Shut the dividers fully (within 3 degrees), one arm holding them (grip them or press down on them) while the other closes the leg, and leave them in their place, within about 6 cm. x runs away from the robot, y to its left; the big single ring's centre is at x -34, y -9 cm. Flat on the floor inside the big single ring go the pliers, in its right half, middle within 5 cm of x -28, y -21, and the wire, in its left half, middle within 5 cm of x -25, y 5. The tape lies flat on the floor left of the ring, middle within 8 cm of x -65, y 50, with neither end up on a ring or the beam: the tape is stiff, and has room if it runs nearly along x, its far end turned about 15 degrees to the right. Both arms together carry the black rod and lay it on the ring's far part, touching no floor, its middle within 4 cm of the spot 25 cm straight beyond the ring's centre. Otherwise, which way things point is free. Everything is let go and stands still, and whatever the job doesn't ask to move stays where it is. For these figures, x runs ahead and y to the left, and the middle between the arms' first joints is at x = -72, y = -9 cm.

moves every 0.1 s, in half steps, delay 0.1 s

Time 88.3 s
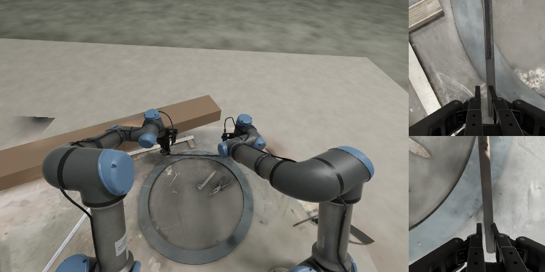C548 R555734420500600500506500600014 L453733424516599499495500400014

R493526503 L491530503
R498522500 L498526500
R500516498 L498520498
R500512498 L498516498
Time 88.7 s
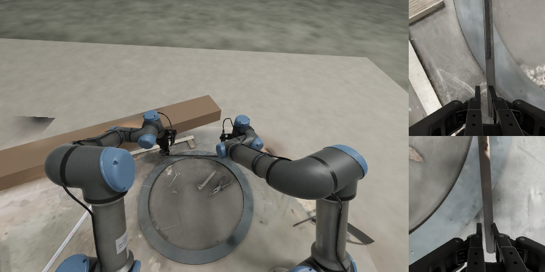C548 R554737420500600500506500600014 L453736425516599499495500400014

R500510498500500500524 L498514500500498500526
R498506498498500500524 L498510498498498500526
R498502498498500500524 L498506498498498500526
R498500498498500500515 L498506498498500500515
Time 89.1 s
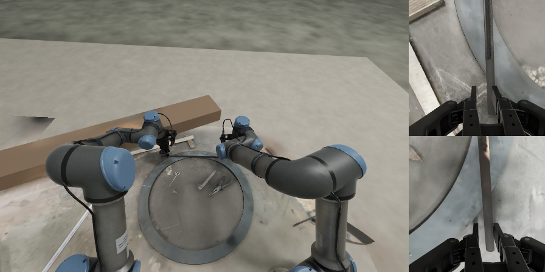C548 R554738420500600500506500600036 L453737425516599499496500400038

R500488498 L498494500
R500476498 L498482500
R500478498 L498482500
R500478498 L498480500
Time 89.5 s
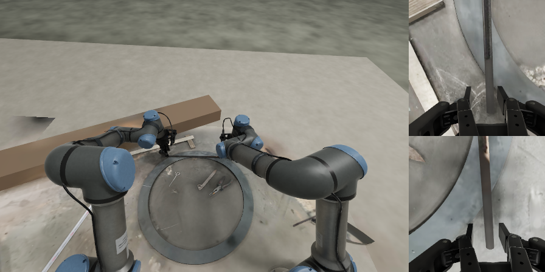C548 R554735420500600500506500600038 L453734425516599499496500400039

R500474498 L498478500
R500476500 L498480500
R498476500 L498480500
R498474500 L498478500
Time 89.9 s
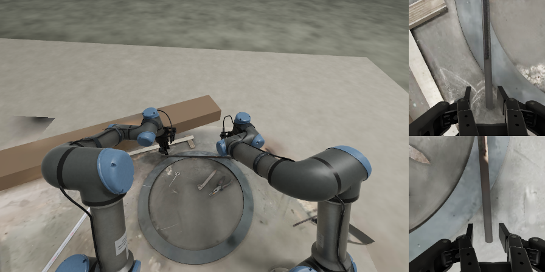C548 R554731420500600500506501600038 L453730424516599499496500400039

R498478498 L498480500
R498478498500500500516 L498484500500500500516
R500478498500498500516 L498482500500500500516
R500470498500498500531 L498474502500500500531
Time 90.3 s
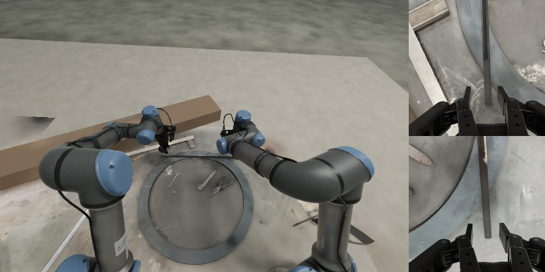C548 R554728420500600499506501600051 L453727424516599499496500400053

R498470500500500500520 L498474502500500500519
R498470500500500500532 L498474500500500500532
R498470500500500500520 L498474500500500500519
R498480498500500500516 L498484500500500500515
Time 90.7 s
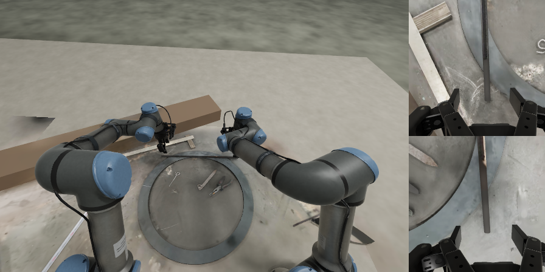C548 R554722420500600500506500600085 L453721425516599499496500400087

R500490498500500500505 L498496500
hold
hold
hold
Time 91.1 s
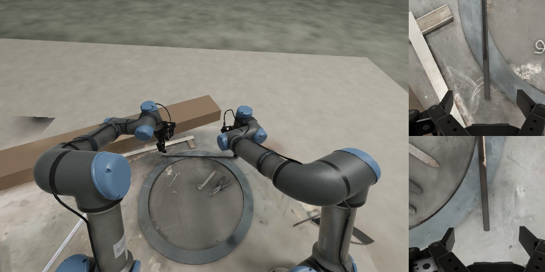C548 R554722420500600500506500600087 L453721425516599500496500400088

hold
hold
hold
hold
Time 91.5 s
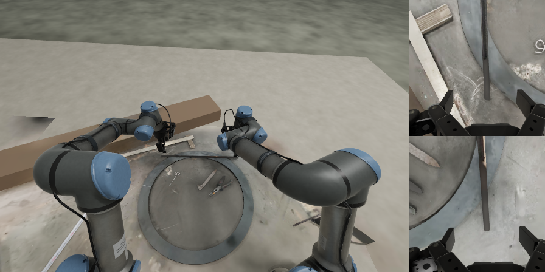C548 R554722420500600500506500600087 L452721425516599499496500400088

hold
hold
hold
hold
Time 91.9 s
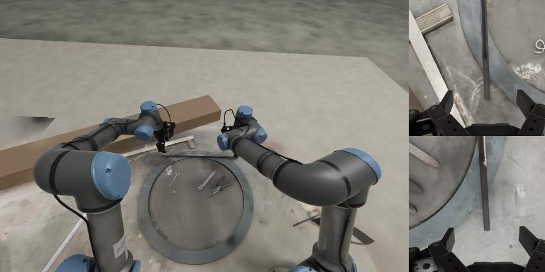C548 R554722420500600500506500600087 L452721424516599499496500400088

hold
hold
hold
hold
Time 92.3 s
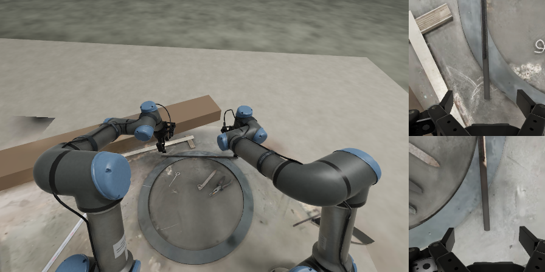C548 R554722420500600500506500600087 L452721424516599499496500400088

done
